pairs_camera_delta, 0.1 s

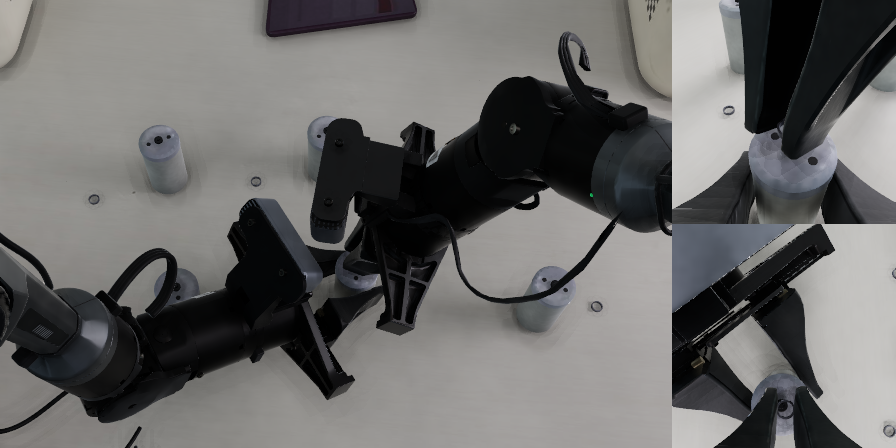R 20 24 679, -46 35 82, 15 -88 46, 12. L 16 48 722, 77 -22 60, 52 77 -38, 35. Camera 701, 3 -46 -89

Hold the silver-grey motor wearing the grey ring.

R: position x=+0 y=+0 z=+0 rotation rx=+0.1 ry=+0.0 rz=+0.0 grip=-1 | L: position x=-2 y=+2 z=+1 rotation rx=-0.4 ry=-0.5 rz=+0.2 grip=-9
